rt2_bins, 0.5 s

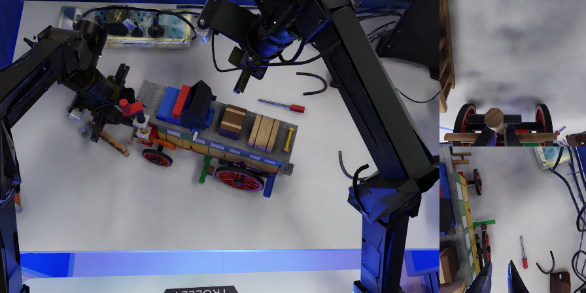R 403 -80 247, 26 24 -93, 89 -43 14, 16. L 384 126 49, -16 -47 -87, 95 -32 0, 10. Camera -4 10 856, 38 -7 -92, -4 -100 6

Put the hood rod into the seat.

0 149 102 97 110 131 127 210 128 128 128 128 128 128 255
